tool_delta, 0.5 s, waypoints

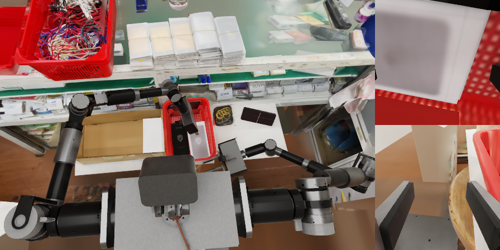R 79 1159 241, -93 24 -27, -25 9 96, 38. L 26 1215 458, 29 96 -7, -23 14 96, 82. Camera 1250, -1 93 36, 100 1 0

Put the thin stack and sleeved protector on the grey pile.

R500500500 L500500506500499500500
